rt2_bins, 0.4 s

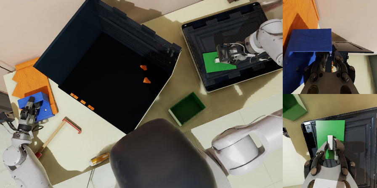R 296 -496 114, 17 49 -86, 93 -37 -2, 15. L 568 317 89, 77 -63 -5, 6 0 100, 4. Camera 169 -7 1166, 16 -10 -98, -51 -86 0

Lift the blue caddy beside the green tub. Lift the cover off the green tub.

0 128 128 120 129 128 128 178 128 128 128 128 128 128 255
